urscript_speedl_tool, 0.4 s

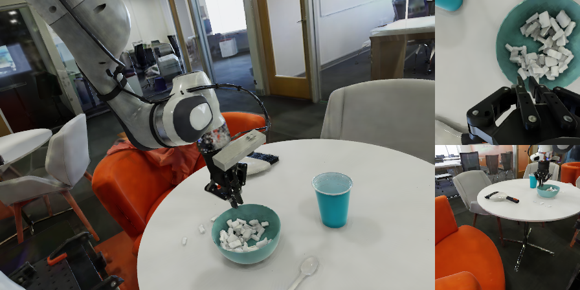R -46 436 603, 13 99 -6, -76 6 -65, 15. Camera 535, -9 40 91, 98 22 0

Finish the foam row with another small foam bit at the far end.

speedl(in_tool([0.042, -0.002, 0.014, 0.01, -0.01, -0.01]), a=5)
rq_move(211)
